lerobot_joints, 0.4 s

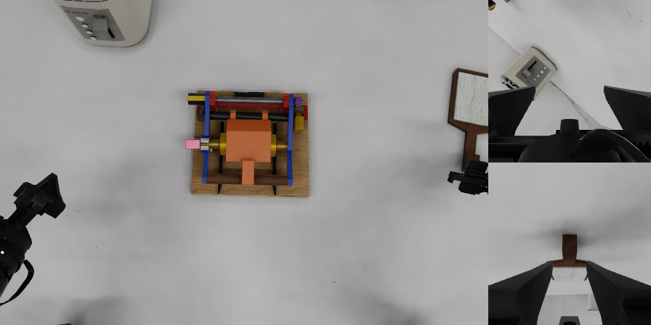R joints -26 82 48 -22 -7 -12, 326 -437 53, 55 -12 -83, 20 98 -1, 40. L joints 9 39 41 -42 6 -40, 245 317 171, 77 2 -64, -47 70 -54, 87. Camera 160 5 759, 24 0 -97, 2 -100 0
{"right_j1.pos": -25.8, "right_j2.pos": 82.0, "right_j3.pos": 47.6, "right_j4.pos": -21.7, "right_j5.pos": -7.4, "right_j6.pos": -12.0, "right_grip.pos": 45, "left_j1.pos": 8.7, "left_j2.pos": 39.2, "left_j3.pos": 41.3, "left_j4.pos": -41.7, "left_j5.pos": 6.1, "left_j6.pos": -40.4, "left_grip.pos": 99}

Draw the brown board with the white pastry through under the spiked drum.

{"right_j1.pos": -25.4, "right_j2.pos": 87.1, "right_j3.pos": 47.2, "right_j4.pos": -16.2, "right_j5.pos": -7.2, "right_j6.pos": -11.6, "right_grip.pos": 46, "left_j1.pos": 8.7, "left_j2.pos": 39.2, "left_j3.pos": 41.3, "left_j4.pos": -41.7, "left_j5.pos": 6.1, "left_j6.pos": -40.4, "left_grip.pos": 100}
